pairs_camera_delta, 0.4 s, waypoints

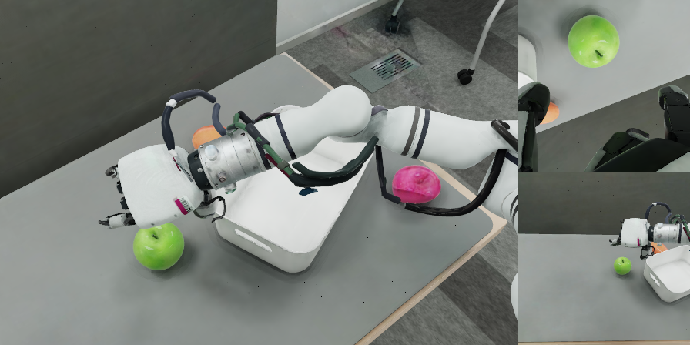R -146 57 718, -34 24 91, -92 10 -37, 103, tips 35 3 153, 33 137 161, 8 64 88, -10 70 89, -30 71 85. Camera 766, 0 -61 -79

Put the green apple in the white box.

position x=-18 y=-2 z=+38 rotation rx=+13.1 ry=+17.4 rz=+3.1
